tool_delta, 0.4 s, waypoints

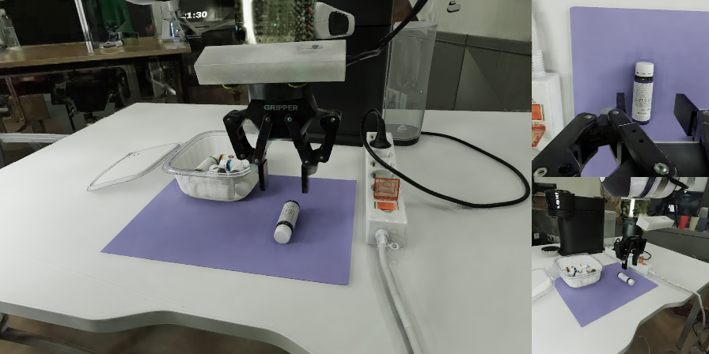R 13 221 417, 1 100 -4, -97 2 22, 50. Camera 301, -2 45 89, 100 5 0

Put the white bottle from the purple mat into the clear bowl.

R487502564498497502499
